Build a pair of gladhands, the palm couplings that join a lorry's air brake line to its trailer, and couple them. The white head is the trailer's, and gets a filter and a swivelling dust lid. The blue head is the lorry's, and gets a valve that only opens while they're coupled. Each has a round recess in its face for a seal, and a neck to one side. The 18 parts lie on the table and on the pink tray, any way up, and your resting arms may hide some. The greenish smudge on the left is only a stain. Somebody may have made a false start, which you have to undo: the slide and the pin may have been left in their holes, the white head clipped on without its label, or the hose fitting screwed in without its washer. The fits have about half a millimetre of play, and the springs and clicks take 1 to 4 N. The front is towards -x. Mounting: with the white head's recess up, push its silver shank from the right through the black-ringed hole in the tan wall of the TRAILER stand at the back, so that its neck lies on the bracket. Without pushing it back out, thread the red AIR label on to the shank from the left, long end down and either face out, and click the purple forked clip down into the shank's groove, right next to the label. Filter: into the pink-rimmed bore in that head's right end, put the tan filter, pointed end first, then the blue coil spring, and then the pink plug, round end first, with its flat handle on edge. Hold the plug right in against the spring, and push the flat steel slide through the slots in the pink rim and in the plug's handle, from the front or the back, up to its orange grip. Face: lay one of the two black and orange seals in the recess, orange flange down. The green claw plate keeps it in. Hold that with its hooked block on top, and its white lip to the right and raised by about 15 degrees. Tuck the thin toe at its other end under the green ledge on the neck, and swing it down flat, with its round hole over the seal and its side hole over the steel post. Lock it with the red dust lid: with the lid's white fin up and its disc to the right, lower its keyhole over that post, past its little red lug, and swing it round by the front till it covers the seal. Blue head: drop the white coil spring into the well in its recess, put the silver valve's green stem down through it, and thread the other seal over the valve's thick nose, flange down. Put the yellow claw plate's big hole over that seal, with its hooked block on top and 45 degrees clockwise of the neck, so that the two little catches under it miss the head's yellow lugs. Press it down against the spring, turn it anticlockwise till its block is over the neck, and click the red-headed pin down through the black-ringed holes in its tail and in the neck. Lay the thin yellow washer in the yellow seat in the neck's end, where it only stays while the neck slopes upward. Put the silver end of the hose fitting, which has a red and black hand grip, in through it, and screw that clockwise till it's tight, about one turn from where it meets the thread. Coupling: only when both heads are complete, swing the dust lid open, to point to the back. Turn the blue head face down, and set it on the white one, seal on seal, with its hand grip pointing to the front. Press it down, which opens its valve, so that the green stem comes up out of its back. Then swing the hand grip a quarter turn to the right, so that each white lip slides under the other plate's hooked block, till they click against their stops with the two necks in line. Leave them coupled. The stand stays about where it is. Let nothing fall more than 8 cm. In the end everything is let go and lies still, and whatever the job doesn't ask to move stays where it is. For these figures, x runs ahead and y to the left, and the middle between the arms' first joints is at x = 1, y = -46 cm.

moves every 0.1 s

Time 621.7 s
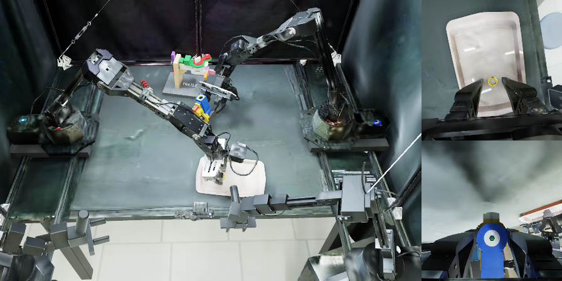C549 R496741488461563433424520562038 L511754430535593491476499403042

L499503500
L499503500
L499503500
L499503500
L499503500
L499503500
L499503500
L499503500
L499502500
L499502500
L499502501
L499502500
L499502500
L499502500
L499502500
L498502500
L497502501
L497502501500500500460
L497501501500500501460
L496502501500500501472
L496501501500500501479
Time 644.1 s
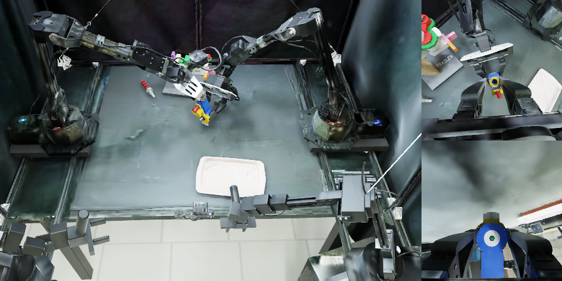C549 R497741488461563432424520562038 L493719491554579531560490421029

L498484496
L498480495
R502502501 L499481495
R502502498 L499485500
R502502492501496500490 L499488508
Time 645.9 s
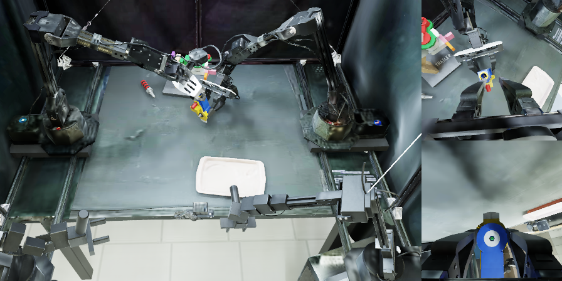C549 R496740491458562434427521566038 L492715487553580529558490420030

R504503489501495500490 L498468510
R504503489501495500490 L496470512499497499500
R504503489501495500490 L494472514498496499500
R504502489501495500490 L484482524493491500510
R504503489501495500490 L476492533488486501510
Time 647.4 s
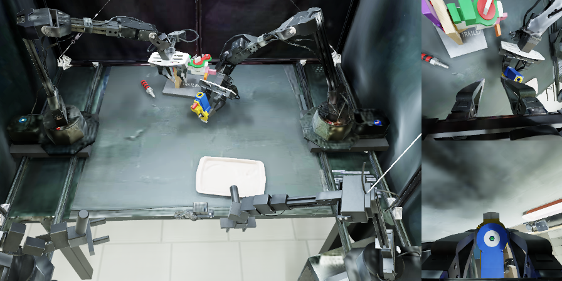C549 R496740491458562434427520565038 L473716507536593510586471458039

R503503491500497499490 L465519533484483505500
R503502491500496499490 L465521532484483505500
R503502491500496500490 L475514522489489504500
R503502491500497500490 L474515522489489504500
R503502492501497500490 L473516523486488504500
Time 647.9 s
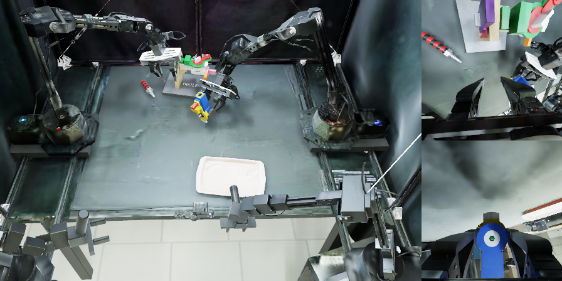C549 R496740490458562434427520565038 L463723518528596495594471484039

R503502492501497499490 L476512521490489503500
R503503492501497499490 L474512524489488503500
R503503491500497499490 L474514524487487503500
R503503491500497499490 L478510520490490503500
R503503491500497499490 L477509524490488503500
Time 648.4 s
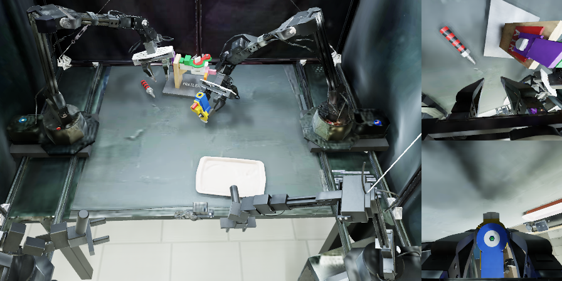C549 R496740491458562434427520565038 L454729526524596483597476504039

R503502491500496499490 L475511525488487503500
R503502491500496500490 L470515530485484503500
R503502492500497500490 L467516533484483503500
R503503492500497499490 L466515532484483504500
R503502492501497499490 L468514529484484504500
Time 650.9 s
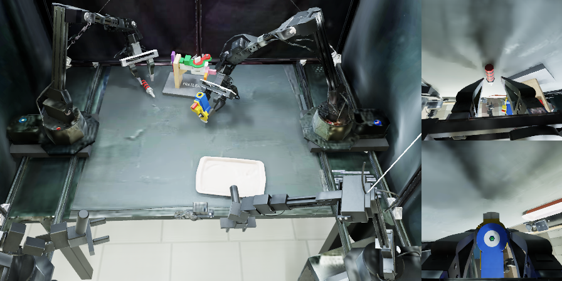C549 R496740491458562434427520565038 L436748544525585454588499547039

R504503491500496499490 L493496502
R503503491500497499490 L493496502
R502503492500497499490 L493496502
R502502492500497500490 L493496502
R502502492500497500490 L494496501
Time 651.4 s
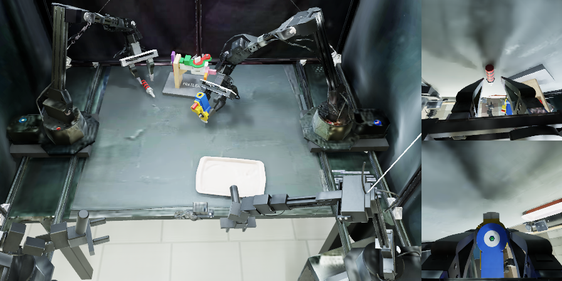C549 R496740490458562434427520565038 L435748544525585455588499548039

R503502492500497499490 L494497501
R503502492501497499490 L494497501
R503502492501497499490 L494496501
R503503492501497500490 L494496501
R503502491500497500490 L494497501
R503502491500497500490 L494497501
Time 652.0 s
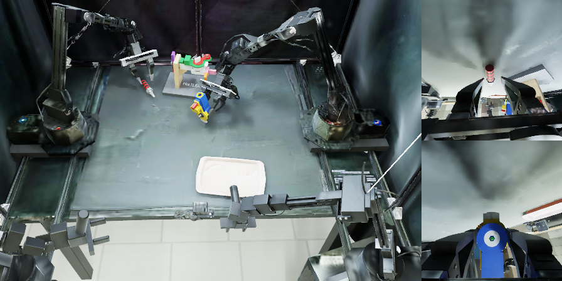C549 R496740491458562434427520565038 L435748544525585455588500548039

R503503491500497499490 L494497501
R504503491500496499490 L494497500
R504502491500496499490 L494496501
R504502491501496499490 L494497501
R503503492501497499490 L494497501
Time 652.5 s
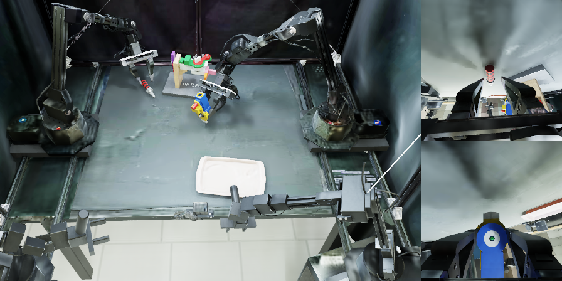C549 R496740490459562434426520565038 L435748544525585455588500548039

R503503492500497499490 L494497501
R503502491500497499490 L495497500
R503502491500497499490 L494496501
R503502492500497500490 L496497500
R503502491500497499490 L496496500
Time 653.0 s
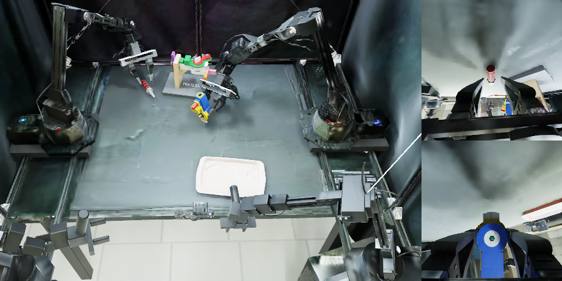C549 R496740490458562434427520565038 L435748544525585454587500549039

R503503491500497499490 L497496500
R503503491500497499490 L497496500
R503503491500497499490 L497496501
R503502493500497499490 L499501498
R502502495500497499490 L500505496
R501502496501497499490 L501508494
R500501497501497500490 L500508494499500499500
R501501497501497500490 L501508493
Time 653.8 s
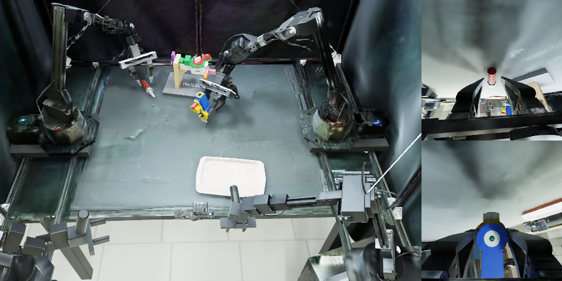C549 R496740491459562434426520565038 L435750544526585455587500550039

R501502496 L501508493
R501502496500497499490 L501509493
R501502496 L501509493
R502503495 L501507494
R502504496 L500504495
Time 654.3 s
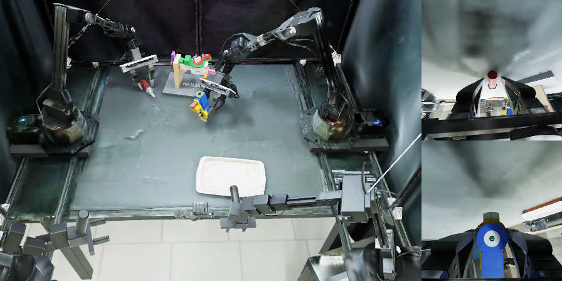C549 R496739491459562433426520564038 L435753542526585455587499550039

R502504496 L499502496
R502504496 L499501497
R502504496 L499501497
R502504496 L499501497
R502504496 L499501497
R502505496 L499501497
R502504495 L499501497
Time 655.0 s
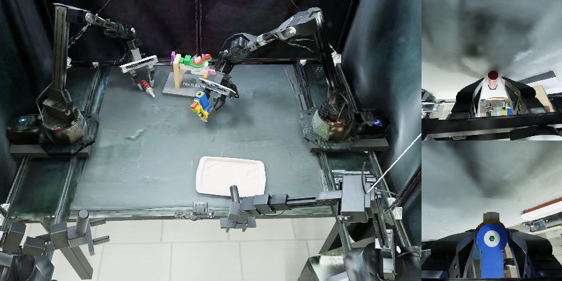C549 R496739491460562433426520564038 L435753542526585455587500550039

R501503496 L499501498
R501503496
R501503496
R501503496
R501503496
R501502496
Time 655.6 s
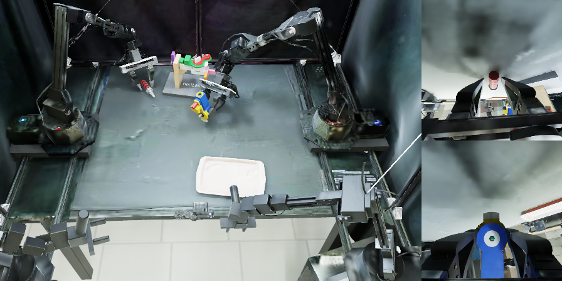C549 R496740491460563433425520563038 L435753541526585454587500549039

R500502497
R500502497
R500501498
hold
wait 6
L500499500500500500460
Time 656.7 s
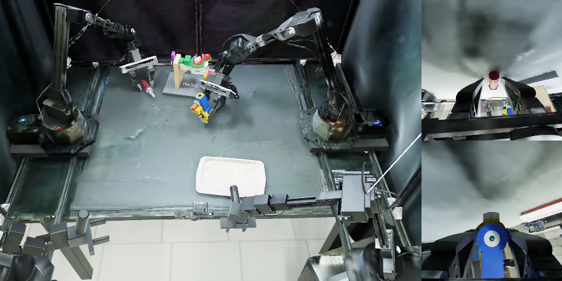C549 R496740490461563433425521563038 L435753541526585454587500549033

L500499500500500500460
L500500500500500500474
L501499500500500500482
L501499500500500500482
L501499500500500500482
L500500501
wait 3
L501492500
L501485500
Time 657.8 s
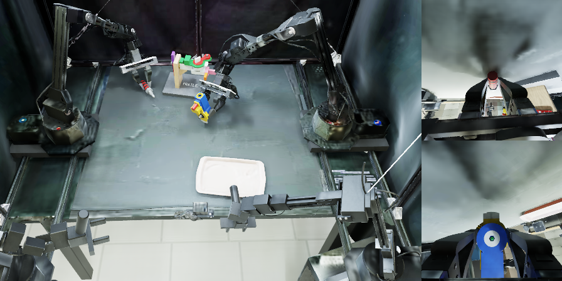C549 R496740490461563433425521563038 L435753540526584453587500549019

L506469497507503495490
L511457495514505490490
L517459492519508488490
L519469490519508488490
L519476489519509488490
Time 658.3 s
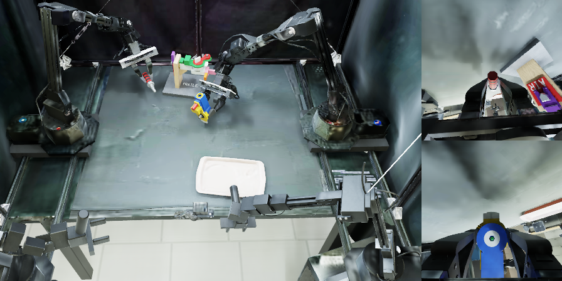C549 R496740490461563433425521563038 L440740537534588467590479538019

L519478490519509488490
L519479490519509488490
L519479490519509489490
L518479490520509489490
L518480490520509489490
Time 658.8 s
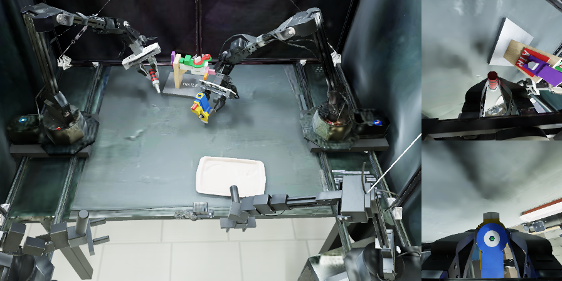C549 R496740490461563433425521563038 L447732532546588486588456515019

L518480490520509489490
L518480490520509490490
L518480490520509490490
L518480490520509491490
L518480490520509491490
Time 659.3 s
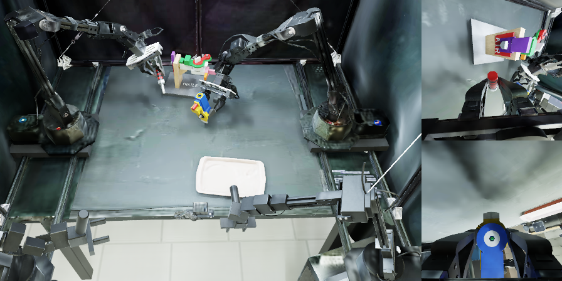C549 R496740490461563433425521563038 L454725527558581503581443488019

L518480489520509491490
L517480489520509491490
L517479489521509491490
L518478489521508492490
L518478489521508492490
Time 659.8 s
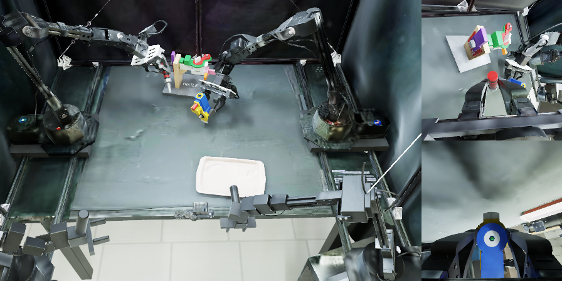C549 R496740490461563433425521563038 L462717522569570517569441458019

L518478487521508492490
L518478486521508493490
L518477485521508493490
L519477485521508493490
L519476483522507493490
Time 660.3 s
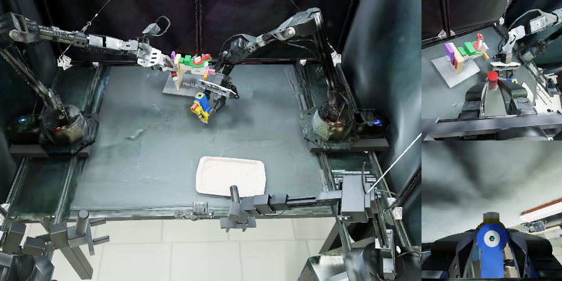C549 R496740490461563433425521563038 L469708514579555526556452432019

L519476482522506493490
L520475479522507494490
L520475477522507495490
L521475474522506495490
L521475472521505494490
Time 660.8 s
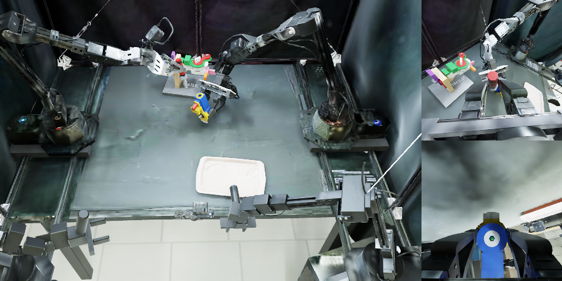C549 R496740490461563433425521563038 L477699505586540531544472415019

L520478474518504495490
L519485478515503496490
L517489483511502497490
L515490487509501497490
L513490489508501498490
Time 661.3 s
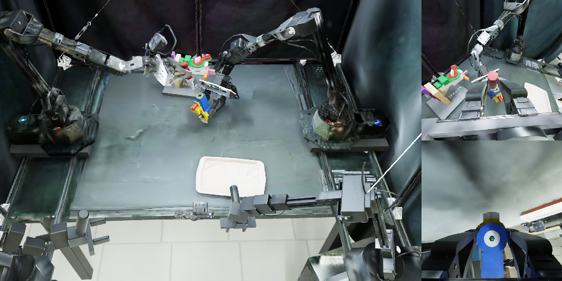C549 R496740490461563433425521563038 L483694494590529533538489408019

L510492492506501498490
L509495495504501498490
L509499497504501498490
L510501497503500498490
L509501496503500499490
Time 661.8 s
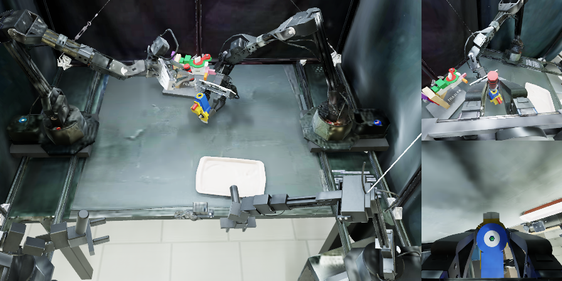C549 R496740490461563433425521563038 L485695492590527534537493407019

L509501496503501499490
L508499497
L506497499
L505495500
L505496500
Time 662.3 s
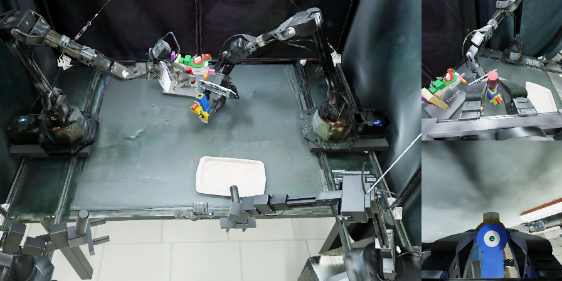C549 R496740490461563433425521563038 L486696491591527533536495407019

L505496500
L505495500
L505496500
L505496500
L505496500
L504495500
L504495500
L504496500
L504496499
L504495499
L504495500
L503496500
L503496500
L503496500
L503496500
L503497500
L503497500
L502498500
L502498500
L501498500
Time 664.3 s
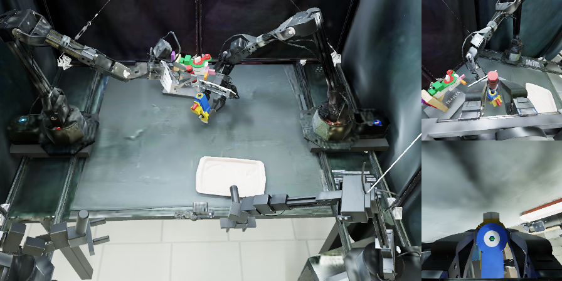C549 R496740490461563433425521563038 L487695491591525533536495407019

hold
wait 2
L501502500
L501505500
L501507500
L500509500
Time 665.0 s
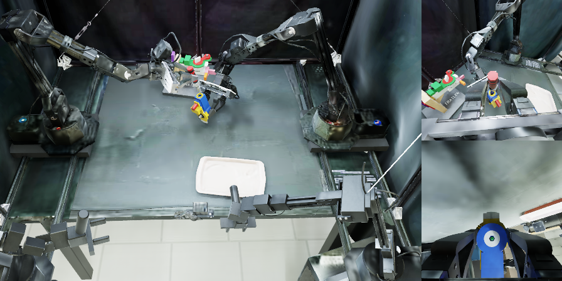C549 R496740490461563433425521563038 L488696491591524533536494407019

L499509500
L498511500501500502490
L497511500
L497509500
L497507499
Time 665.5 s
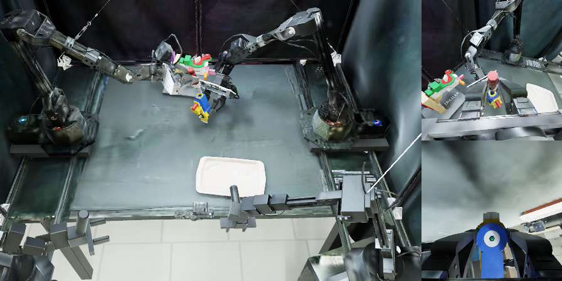C549 R496740490461563433425521563038 L488697491591524534536495407019

L497506499
L497506499
L497506500
L497506500
L497506500
L497506500
L497506500
L497506500
L497506500
L496505500
L497504500
L498503500
L498502500
L498502500
L499502500
L499502500
L498502500
hold
L499502500
L499502500
L499502500
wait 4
L499502500
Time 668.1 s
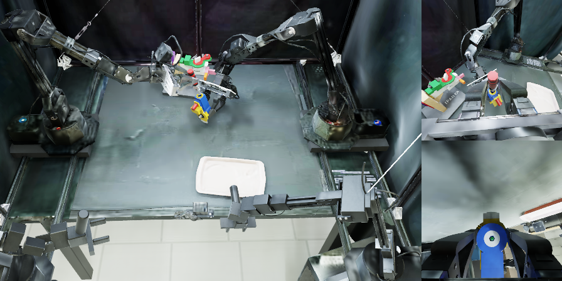C549 R496740490461563433425521563038 L488699491591525534536495407019

hold
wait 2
L500503500
L501505500
L502506500
L502507500
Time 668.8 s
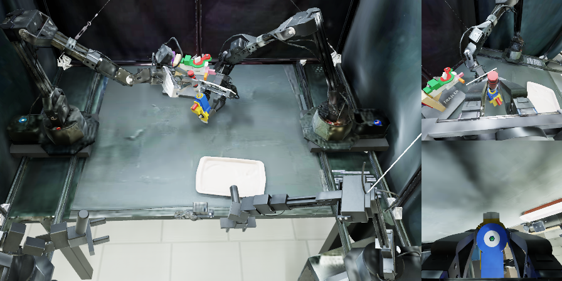C549 R496740490461563433425521563038 L488700491591526534536495407019

L502506501
L501506501
L501507501
L501507501
L501504501
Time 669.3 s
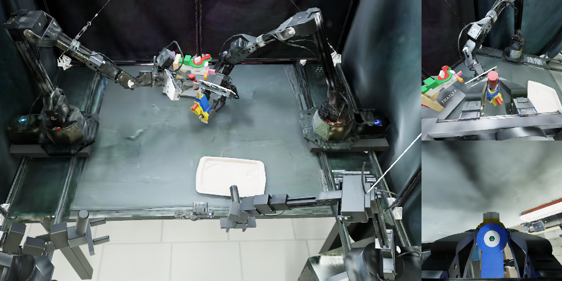C549 R496740490461563433425521563038 L489703491591526533536495407019

L500501502
hold
hold
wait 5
L501502500
L501504501
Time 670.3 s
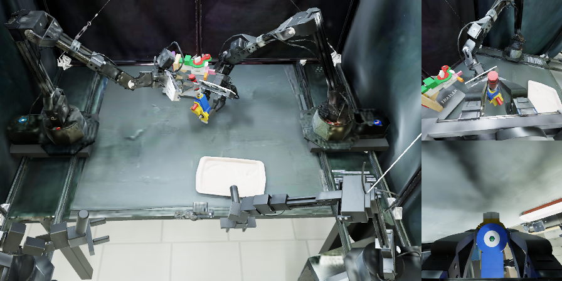C549 R496740490461563433425521563038 L489704491591526533536495407019

L501505501
L501505501
L501503500
hold
hold
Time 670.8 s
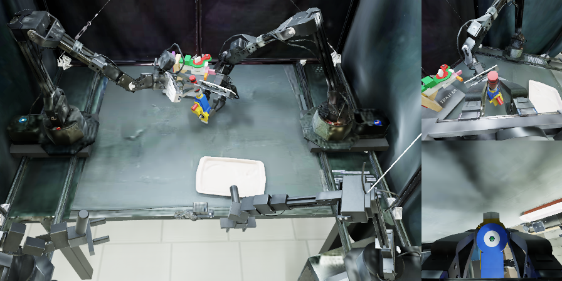C549 R496740490461563433425521563038 L489705491591525534536496407019

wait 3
L500500500500501501520
L500501500500500501520
L500500500500500500516
hold
hold
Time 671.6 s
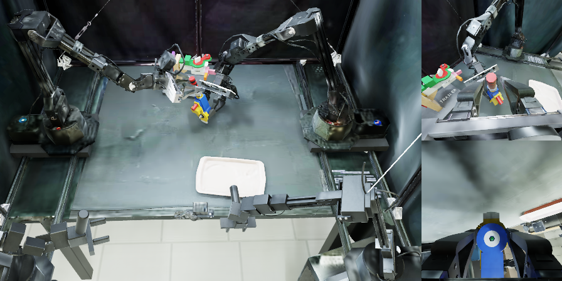C549 R496740490461563433425521563038 L489706491591526533536496407037

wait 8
L498495500
L497490500
L497485499
L496484499
L496480502498500500500
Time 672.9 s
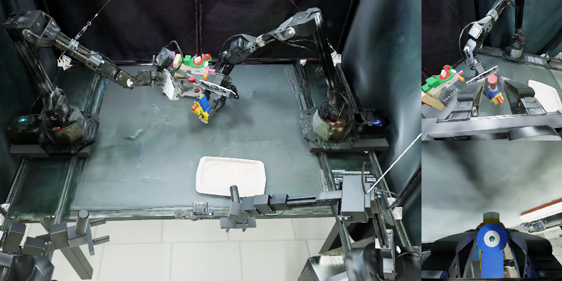C549 R496740490461563433425521563038 L488703491590527534536496407037

L496477505
L497474516490502500505
L499473528483502501505
L500479530479503504500
L502485523480504506500
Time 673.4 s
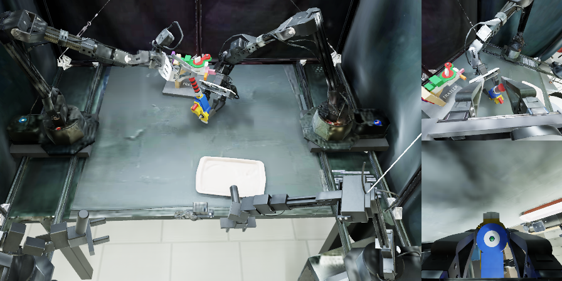C549 R496740490461563433425521563038 L486697499589538524534478408041

L502490513481505509500
L501492508482505512500
L499495506486505516500
L498499505488505518500
L498498502490503519500
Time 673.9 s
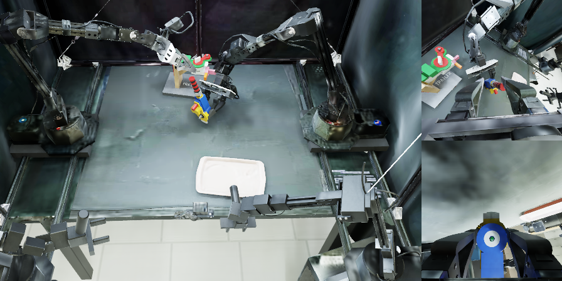C549 R496740490461563433425521563038 L485696501581558507535462414041

L497498500490502519500
L498496497492501520500
L498496496493500521500
L499493493496498522500
L499492490498498522500
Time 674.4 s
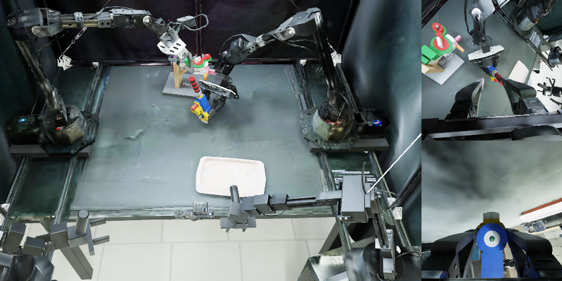C549 R496740490461563433425521563038 L483697499554584498550466421041

L501490484500498521500
L502489485501498519500
L503489487502498513500
L504493490502499508500
L505495492502500504500
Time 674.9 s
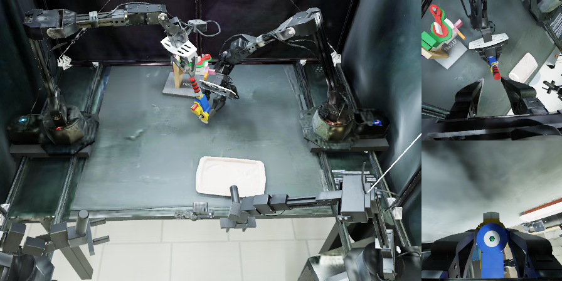C549 R496740490461563433425521563038 L483696494532595501560480422041

L505497492501500503500
L505497492501500502500
L506496492501500502500
L506496492501500502500
L505495494495481500500
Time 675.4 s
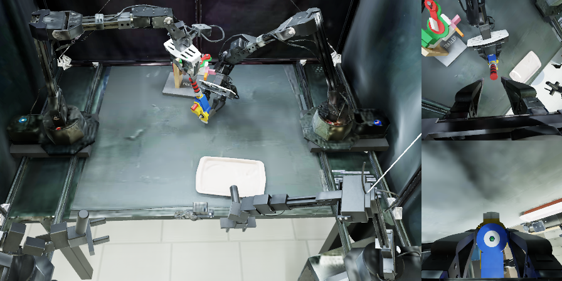C549 R496740490461563433425521563038 L484697491527596503564484425041

L504495497489461498500
L502494499486450497500
L502493500485449496500
L502493500485449496500
L502494500485448496500
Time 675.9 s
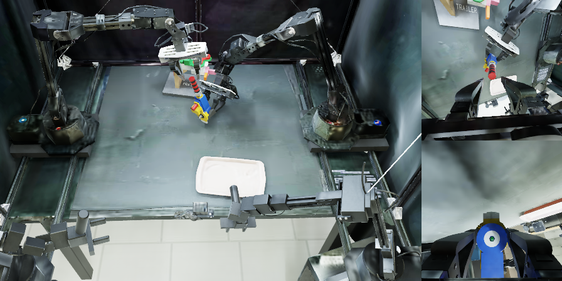C549 R496740490461563433425521563038 L485697490526597504597474497041

L501494500485448496500
L500494501485448496500
L499494501485448496500
L498494501485448496500
L497493501485448496500
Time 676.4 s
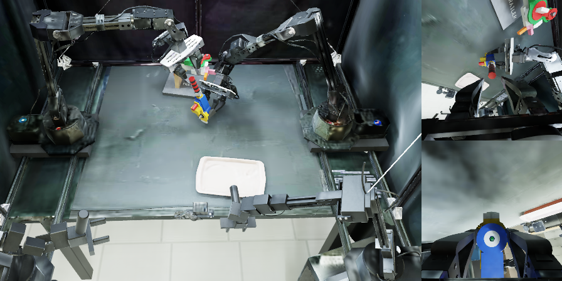C549 R496740490461563433425521563038 L486697490526596504561480576041

L497493501485448496500
L497494500484448496500
L497494500485448496500
L497493499490468497500
L497494499496488498500
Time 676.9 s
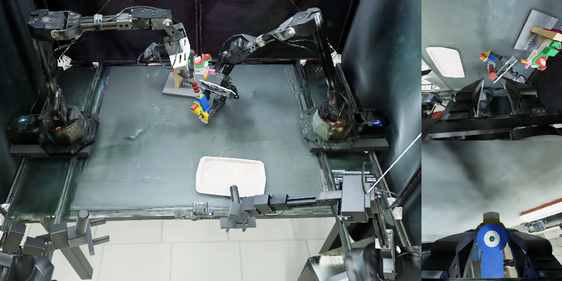C549 R496740490461563433425521563038 L486697491526597505496496600041

L498494498
L498494498
L498494498
L498494498
L498494498
L498494498
L498494498
L498494498
L498494498
L498494498
L498494498
L498494498
L498494498
L498494499
L499496499
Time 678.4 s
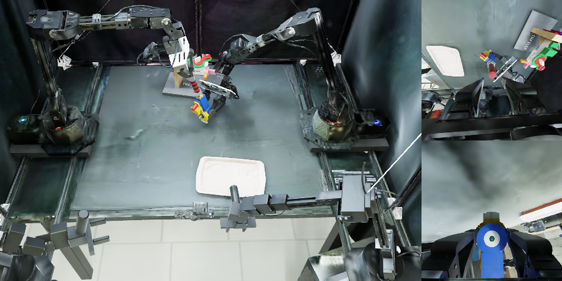C549 R496740490461563433425521563038 L485696491527596505495497600041

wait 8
L502505500
L503512500
L503516500
L502519500
L501519499
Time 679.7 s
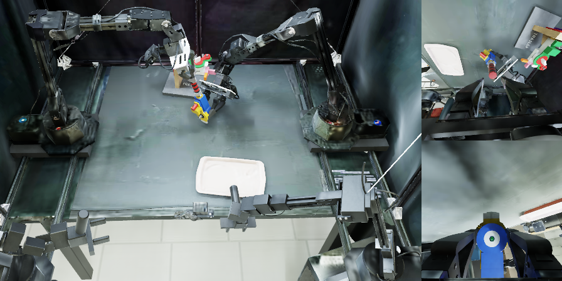C549 R496740490461563433425521563038 L486698491529596505495497600041

L500517499
L500516500
L501518499
L501519499
L501519499
